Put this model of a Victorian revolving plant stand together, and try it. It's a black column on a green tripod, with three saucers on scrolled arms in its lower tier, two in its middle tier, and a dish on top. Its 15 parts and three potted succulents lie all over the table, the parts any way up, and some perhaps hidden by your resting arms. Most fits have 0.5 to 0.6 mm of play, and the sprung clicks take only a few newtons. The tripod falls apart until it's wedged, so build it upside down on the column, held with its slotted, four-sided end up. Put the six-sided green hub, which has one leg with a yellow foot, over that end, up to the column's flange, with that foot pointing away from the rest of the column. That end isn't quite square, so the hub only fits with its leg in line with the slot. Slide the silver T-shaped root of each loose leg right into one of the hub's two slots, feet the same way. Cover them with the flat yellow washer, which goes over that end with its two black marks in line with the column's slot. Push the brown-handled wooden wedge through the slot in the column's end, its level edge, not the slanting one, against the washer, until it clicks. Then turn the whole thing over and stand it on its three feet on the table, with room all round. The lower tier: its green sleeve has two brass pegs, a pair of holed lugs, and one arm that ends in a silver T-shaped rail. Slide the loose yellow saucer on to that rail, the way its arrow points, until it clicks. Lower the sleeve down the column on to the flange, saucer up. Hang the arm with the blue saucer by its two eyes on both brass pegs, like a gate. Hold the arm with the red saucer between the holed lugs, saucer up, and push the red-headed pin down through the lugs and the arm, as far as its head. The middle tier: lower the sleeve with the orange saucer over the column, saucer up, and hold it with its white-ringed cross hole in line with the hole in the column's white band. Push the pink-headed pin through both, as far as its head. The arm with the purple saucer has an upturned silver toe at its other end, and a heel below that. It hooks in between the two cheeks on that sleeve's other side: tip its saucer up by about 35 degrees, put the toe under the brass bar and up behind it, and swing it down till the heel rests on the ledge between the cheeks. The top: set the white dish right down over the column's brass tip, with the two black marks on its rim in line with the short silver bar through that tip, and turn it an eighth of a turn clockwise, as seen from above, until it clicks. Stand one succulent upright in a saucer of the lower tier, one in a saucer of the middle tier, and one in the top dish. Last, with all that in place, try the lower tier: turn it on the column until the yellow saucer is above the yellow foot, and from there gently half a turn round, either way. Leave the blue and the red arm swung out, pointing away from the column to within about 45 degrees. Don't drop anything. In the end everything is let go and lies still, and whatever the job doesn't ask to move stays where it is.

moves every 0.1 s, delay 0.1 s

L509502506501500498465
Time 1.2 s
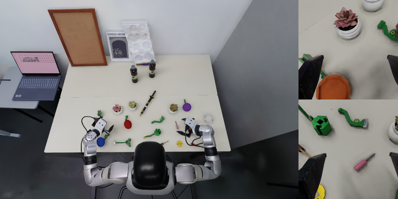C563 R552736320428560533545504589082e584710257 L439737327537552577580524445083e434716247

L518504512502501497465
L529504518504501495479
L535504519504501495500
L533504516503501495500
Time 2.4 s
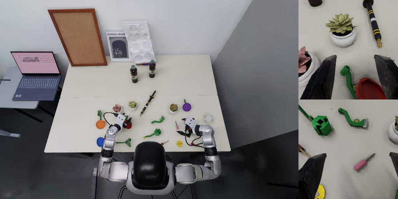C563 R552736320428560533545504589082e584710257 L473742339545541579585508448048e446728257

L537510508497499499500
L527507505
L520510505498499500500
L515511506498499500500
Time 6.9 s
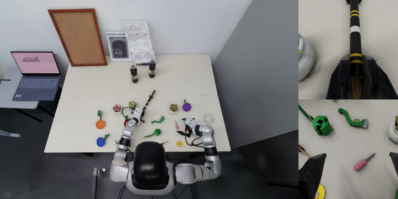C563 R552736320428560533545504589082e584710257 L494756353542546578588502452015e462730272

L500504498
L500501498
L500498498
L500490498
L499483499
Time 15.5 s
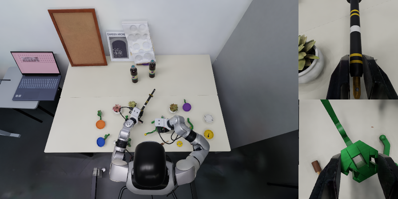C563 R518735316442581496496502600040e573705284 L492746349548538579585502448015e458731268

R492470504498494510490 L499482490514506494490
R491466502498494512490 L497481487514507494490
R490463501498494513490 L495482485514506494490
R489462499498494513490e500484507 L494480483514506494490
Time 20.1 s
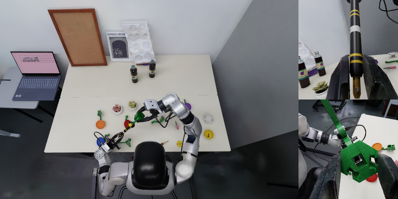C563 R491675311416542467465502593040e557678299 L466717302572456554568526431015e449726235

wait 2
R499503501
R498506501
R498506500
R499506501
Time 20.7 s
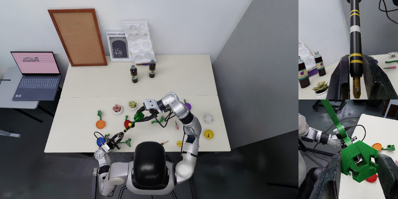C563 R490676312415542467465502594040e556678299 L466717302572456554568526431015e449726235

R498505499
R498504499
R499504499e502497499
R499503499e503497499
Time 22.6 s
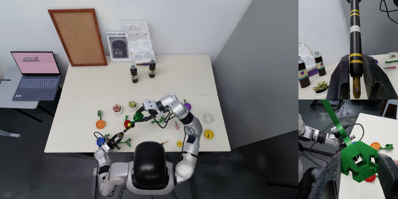C563 R489677312415543469466501594040e557678299 L466717302571456554568526431015e449726235

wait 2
R501500499
R501500498500500499490
R501500498
hold
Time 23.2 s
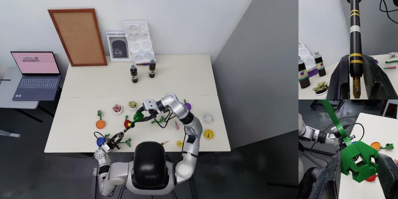C563 R490677312415543469466501594040e557678299 L466717302572455554568526431015e449726236

R500500499
R500501499
R499500499498502500490
R499500499497504499490
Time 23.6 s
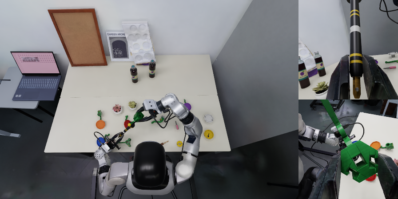C563 R490677312415543469466501594040e557678299 L466717302572456554568526431015e449726236

R498500499497502499490
R498501499
R499501500502495501490
R500503500504492502490
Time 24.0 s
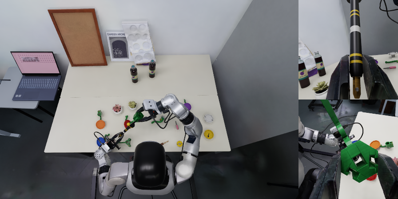C563 R489677312415543469467503594040e557678299 L466717302572456554568526431015e449726236

R501503500504494502490
R501504499502498501490
R501504498498503499490
R501502498495507498490e507497497
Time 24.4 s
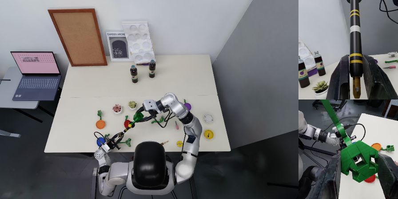C563 R490677312416543467463499593040e557678299 L466717302572456554568526431015e449726235

R499501497495506498490e505496498
R498501496496502499490
R496500497500496501490
R497500498503493501490
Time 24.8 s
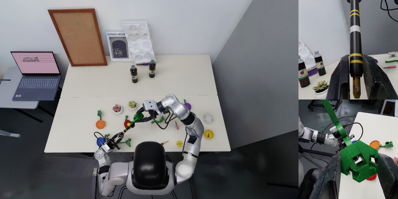C563 R490677312415543471469503595040e558677298 L466717302572456554568526431015e449726235

R497501500504493501490
R499500504503496502490
R500501504500502500490
R501502504497506499490
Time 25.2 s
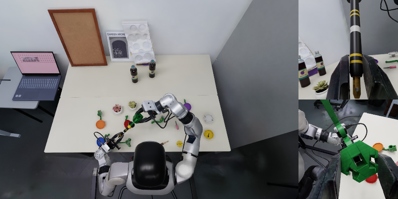C563 R489678311417543465462500592040e557677299 L466717302571456555568526432015e449726235

R502503502496507499490
R502502500496506499490
R502502500497504500490
hold
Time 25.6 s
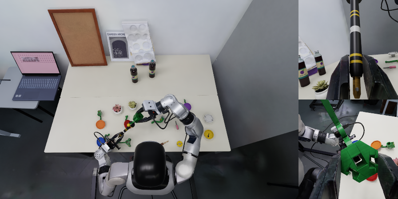C563 R489678311415543470468503595040e558677298 L466717302571456554568525431015e449726235

hold
hold
R501501502
hold
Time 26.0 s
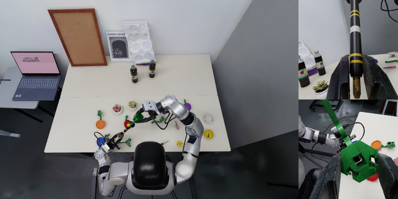C563 R489678311415543470469504595040e558678298 L466717302572456554568526431015e449726235

hold
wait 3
R500500499502497500490
R499500497504494501490
R498499496505492502490
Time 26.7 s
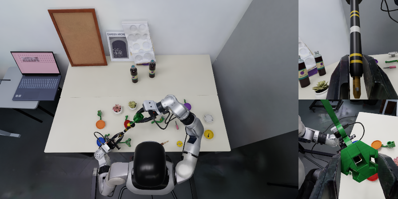C563 R489679311415543469468504595040e558678298 L466717302572456554568526431015e449726235

R497499497505493502490
R497498499501498500490
R496498500498503499490
R497500500498503499490
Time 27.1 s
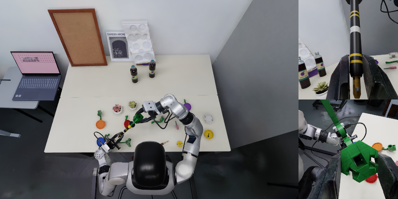C563 R489679311416543468465501593040e558678298 L466717302571455554568526432015e449726236

R499501499
R499502498501499500490
R498503498
R496505498500498500490
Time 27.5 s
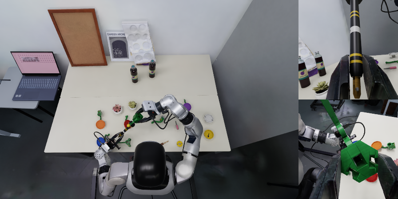C563 R489679311415543469466502594040e558678299 L466717302571455554568526431015e449726236

R495506497
R495506497499498500490
R495506497
R495507497499498499490
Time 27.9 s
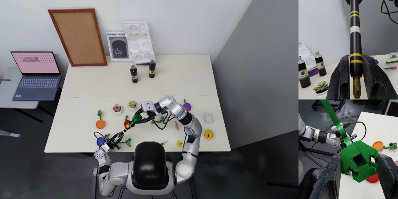C563 R487681311416542467465504594040e557680299 L466717302571455554568526432015e449726236

R495506497
R495506497
R495505496
R495505496
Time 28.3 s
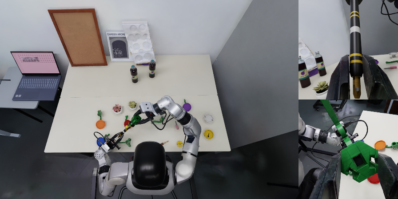C563 R486684310416543466465505593040e556681299 L466717302571455554568526432015e449726235

R494506496
R494506496
R494506495
R495506495
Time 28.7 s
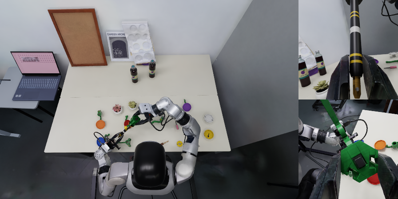C563 R485686310416543466465505594040e556682299 L466717302571456555569525432015e449726235

R494506496
R494506496
R494506495
R495505495
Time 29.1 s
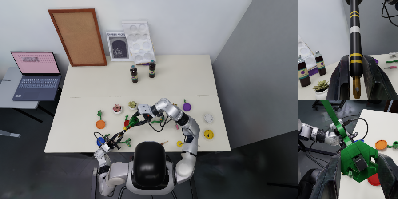C563 R483688310416543466465505594040e556684300 L466717302571456555569525432015e449726235

R495504496
R496503497
R497501497
R498500497
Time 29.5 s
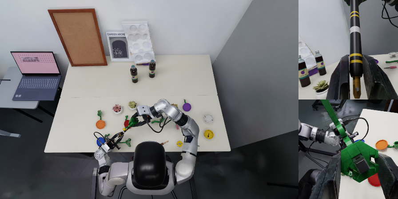C563 R483689309416543466465505594040e555684300 L466717302571456555568525432015e449726235

R498500497
R498500497
R498500497
R498500496
R498500497
R500500500500500500490
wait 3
R500500499500500500526
R500499499500500500526
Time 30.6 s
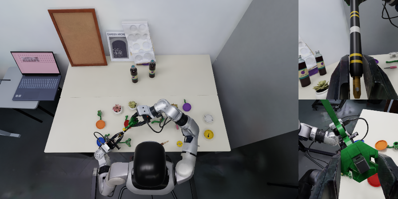C563 R482689309416543467465505594042e555684300 L466717302571456555568525432015e449726235

R500499500500500500522
R501499501500500500505 L497500502
R509490504 L497501502
R516481507 L498501501
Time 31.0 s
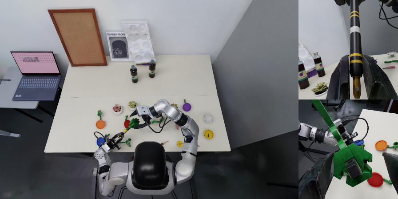C563 R482689309416543466465505593064e556684300 L467717301572456553567527431015e449726236

R525484513499503499460
R530493519497506497460
R531509521497510495471
R528521521496512493490
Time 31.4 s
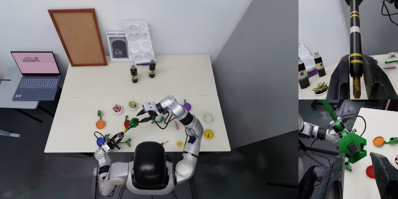C563 R491685313416544469469507595028e560681298 L467717302572456554568526431015e449726236

R526528519496512492500
R516518511498507494500
R517519511499508494500
R521523512498510493500
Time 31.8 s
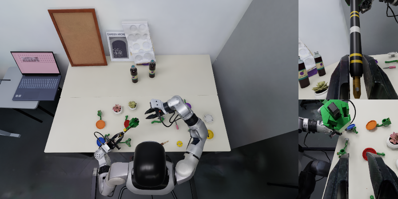C563 R499692319416549478482513597023e565683295 L467717302572456554568526431015e449726235

R525527514497512491500
R526526514497512490500
R528527514498512490500
R528526513498512491500
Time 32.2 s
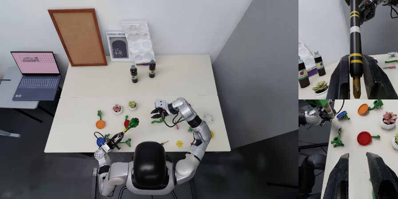C563 R508701323419557487497518598023e569685293 L466717302572456554568526431015e449726235

R528526512498512491500
R530525511498512490500
R530525511498512490500
R531525510498512490500
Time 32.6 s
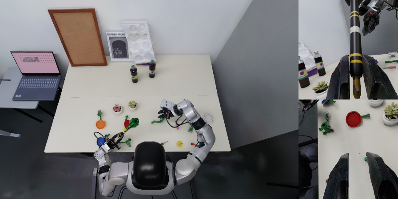C563 R518710327425566496513521597023e574686289 L466717302572456554568526431015e449726235

R532525509498512490500
R532524508498512490500
R534524507498512490500
R535524506498512490500
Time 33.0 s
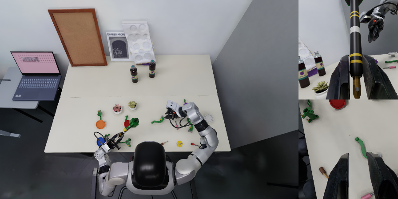C563 R529719329433574504529522593023e577687286 L466717302572456554568526431015e449726235

R536523506499512490500
R536522505499512490500
R537522503498512490500
R538521503498513489500
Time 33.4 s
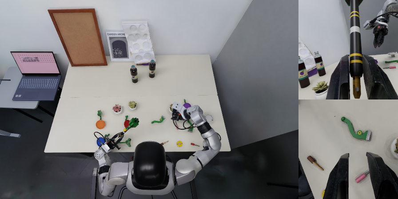C563 R541727330442581510544520588023e580687283 L466717302572456554568526431015e449726235

R538521502498513489500
R540521501499513489500
R540521500499512489500
R541519499499512489500
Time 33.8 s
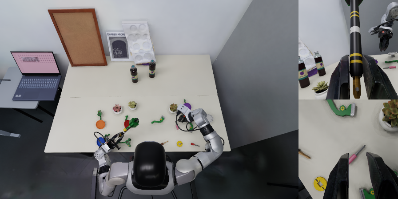C563 R554736329456589515559516579023e582688279 L466717302572456554568526431015e449726235

R541519499499512489500
R540517498499512490500
R529511499499509492500
R524508498500507493500
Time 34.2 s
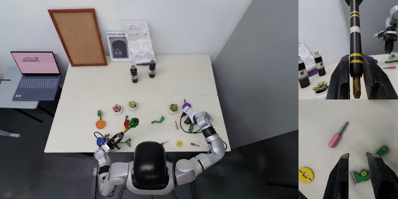C563 R565742328468593518570510571023e584689277 L466717302572456554568526431015e449726235

R523508497499507494500
R523508497499506494500
R521506498500506495500
R519506498500505495500
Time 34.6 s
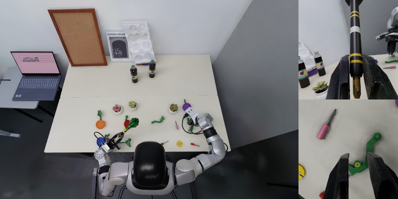C563 R570744327473595518574508567023e584689276 L466717302572456554568526431015e449726235

R516505498500504496500
R513503499500504496500
R513503499500503496500
R514503498500504496500
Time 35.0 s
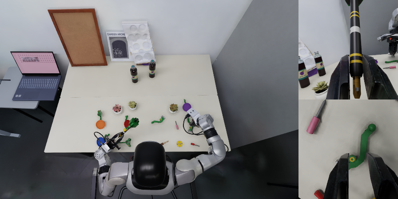C563 R573746326477595519576505565023e584689275 L466717302572456554568526431015e449726235

R514504498499504497500
R511503498500503498500
R509501499
R505500499
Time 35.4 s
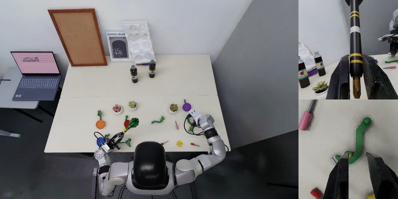C563 R576747326480596519578504562023e584690275 L466717302572456554568526431015e449726235

R505498500
R505498500
R505499500
R504500500
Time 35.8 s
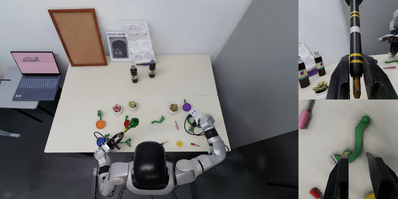C563 R577747326480596519578504562023e585690275 L466717302572456554568526431015e449726235

R502500500
hold
hold
R501506501499500499500
R500511503
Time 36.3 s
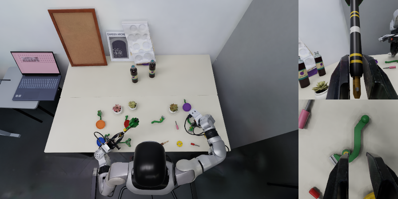C563 R577747326480596520578503562023e585690275 L466717302572456554568526431015e449726235

R500516504499499499500
R499518504
R501516503499499498500
R499514502
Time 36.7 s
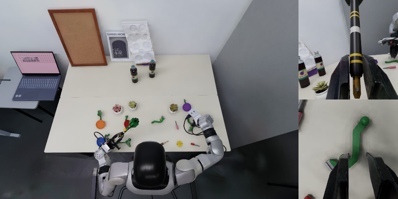C563 R577752327481596519578503562023e583693277 L466717302572456554568526431015e449726235

R500511501
R498510502
R498510501
R498510501
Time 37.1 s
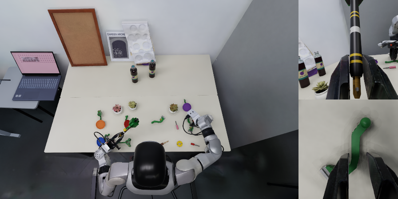C563 R576755328482597519578503562023e582694278 L466717302572456554568526431015e449726235

R499507500
R499504500
R499503499500499500477
R499502499499499500477
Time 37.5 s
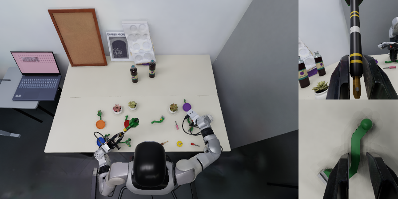C563 R577757328482597519578503562017e582695278 L466717302572456554568526431015e449726235

R499502499499499500490
R499502499499500500491
R499502499500499500491
R498502499
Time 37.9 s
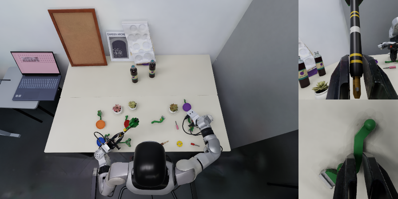C563 R577757328482597519578503563010e582695278 L466717302572456554568526431015e449726235

R499502499
R500499499
R500496499
R500487498
R501478498
R502468499
R500465498
R499476498
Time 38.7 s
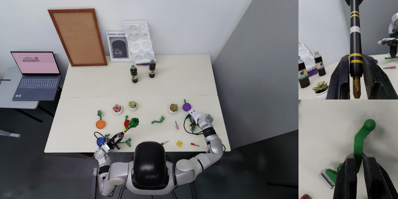C563 R578750328483597519578501562010e583692277 L466717302572456554568526431015e449726235

R497489498
R497497499
R498496501
R499496501
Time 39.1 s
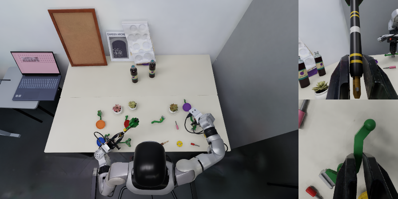C563 R578746327483597518578502563010e584689277 L466717302572456554568526431015e449726235

R499497501
R499497501
R499497501
R499498501
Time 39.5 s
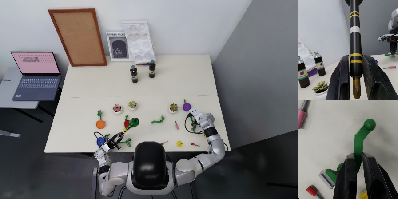C563 R578746327483597518578502562010e584689277 L466717302572456554568526431015e449726235

hold
hold
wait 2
R492496503500501504491 L502497502499502496490
R483493506501502508491 L504494504499504492490
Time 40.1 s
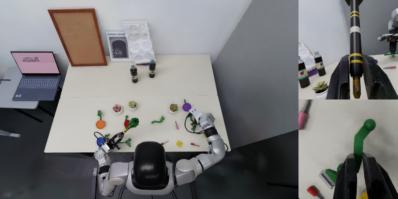C563 R577745328482596519578503562010e583689277 L466717302572456554568525431015e449726236

R472488510502503514491 L506489508498507487490
R465486512502504517491 L508486509498508485490
R473488510502503513491 L506489507498507488490
R473487509502503514491 L507489507498507488490
